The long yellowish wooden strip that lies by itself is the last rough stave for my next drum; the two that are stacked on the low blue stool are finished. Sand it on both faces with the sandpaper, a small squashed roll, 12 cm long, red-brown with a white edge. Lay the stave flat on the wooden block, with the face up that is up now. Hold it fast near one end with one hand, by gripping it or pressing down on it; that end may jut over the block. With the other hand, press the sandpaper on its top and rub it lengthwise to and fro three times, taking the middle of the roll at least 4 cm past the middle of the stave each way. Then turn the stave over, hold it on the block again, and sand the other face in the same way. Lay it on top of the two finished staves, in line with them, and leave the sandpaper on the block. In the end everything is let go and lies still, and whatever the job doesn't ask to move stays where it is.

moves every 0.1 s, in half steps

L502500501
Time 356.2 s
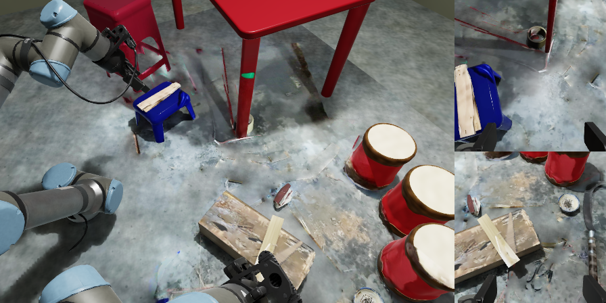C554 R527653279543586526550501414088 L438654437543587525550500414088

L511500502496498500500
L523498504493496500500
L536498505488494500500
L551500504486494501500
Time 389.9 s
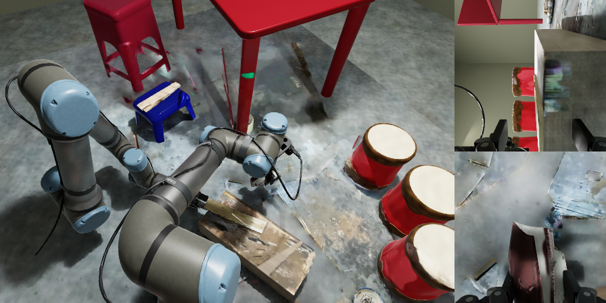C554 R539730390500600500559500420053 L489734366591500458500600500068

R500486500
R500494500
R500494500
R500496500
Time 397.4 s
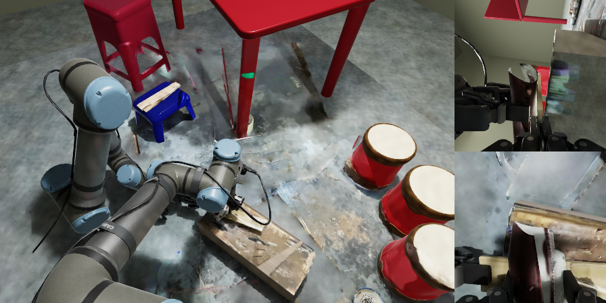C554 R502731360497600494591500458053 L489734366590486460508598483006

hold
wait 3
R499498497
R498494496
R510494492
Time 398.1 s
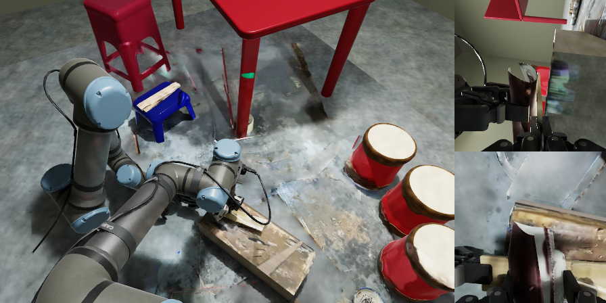C554 R502731360497600493591500458053 L489734366590486459508598482006

R521496487
R531498486
R532500484
R532502484
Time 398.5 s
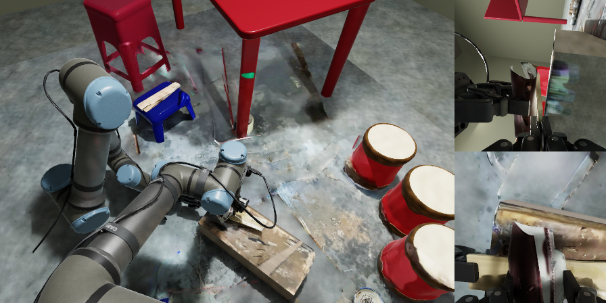C554 R506731358496600494591501458053 L489734366590486459508598483006

R530502485
R529502487
R530500485
R531500483
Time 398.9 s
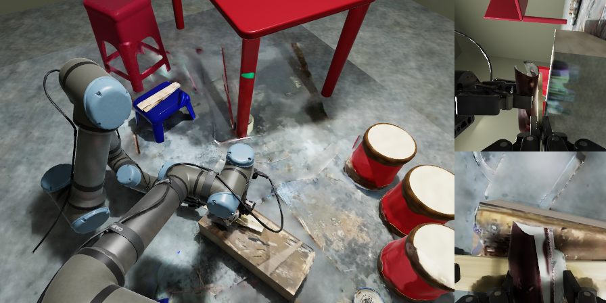C554 R511731356496600494591501458053 L489734366590486459508598483006

R533498482
R532498484
R530498485
R527500486
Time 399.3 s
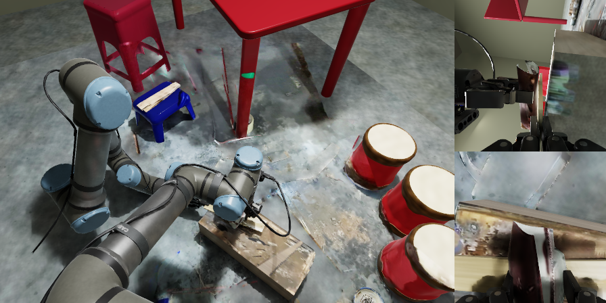C554 R516730353496600494591501458053 L489734366590486459508598483006

R530500485
R532500484
R532498484
R532498484
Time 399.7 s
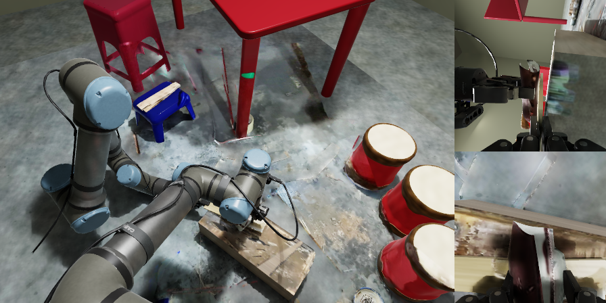C554 R522730351496600494591501458053 L489734366590486459508598483006

R530498485
R507500495
R485502505
R471502513
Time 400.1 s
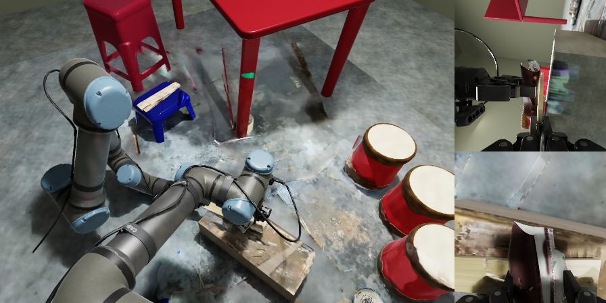C554 R522730350497600493591500458053 L489734366590486459508598483007

R469500514
R470500512
R472500512
R472500512
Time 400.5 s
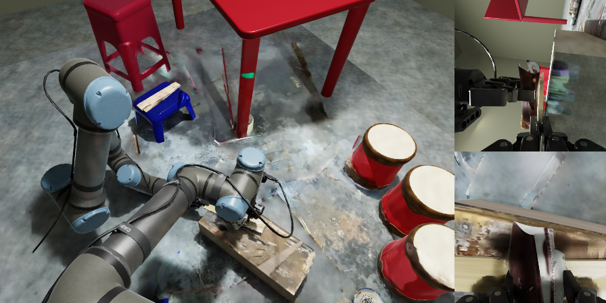C554 R517731353497600493591500458053 L489734366590486459508598483006

R471500513
R470500512
R470500512
R469500514
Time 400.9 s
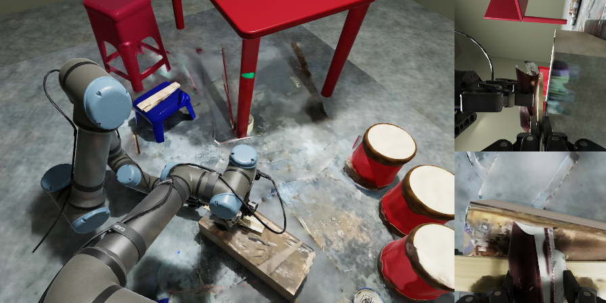C554 R512731355497600493591500458053 L489734366590486459508598483006

R472500512
R472500512
R471502511
R467502513
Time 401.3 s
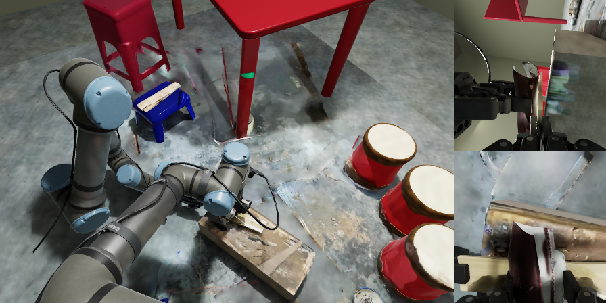C554 R508731357497600494591500458053 L489734366590486459508598483006

R469502514
R500500500
R500500500
R531496486
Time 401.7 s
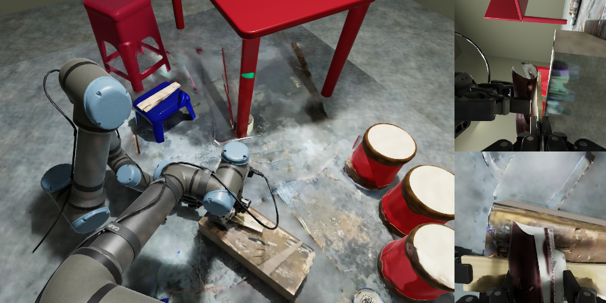C554 R507731358496600494591501457053 L489734366590486459508598483006

R510500494
R509500496
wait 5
R502498497
R500494496
R491496499
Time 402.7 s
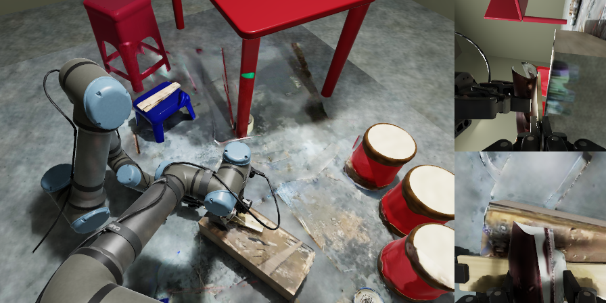C554 R508730357497600494591500458053 L489734366590486459508598483006

R480498507
R470502512
R467504513
R470504512
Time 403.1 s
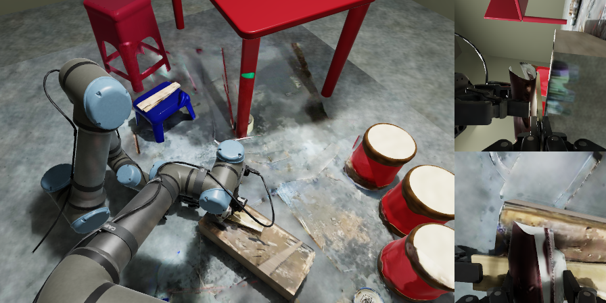C554 R504731359497600493591500458053 L489734366590486459508598483006

R492502502
R511500493
R500500500
R500500500
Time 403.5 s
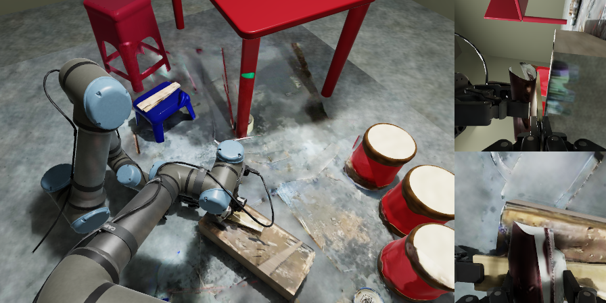C554 R504731359497600494591500458053 L489734366590486459508598483005

R495500501
R502500497
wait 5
R501496498
R501494498
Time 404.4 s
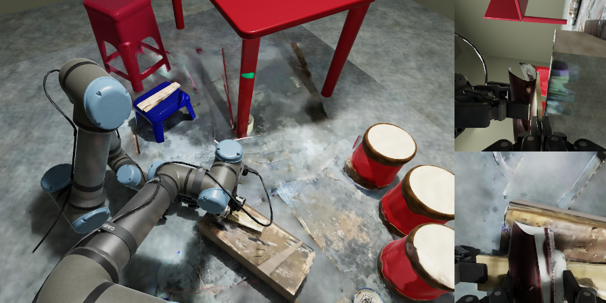C554 R503731359497600494591500458053 L489734366590486459508598483005

R511494493
R522496490
R530498488
R532498489
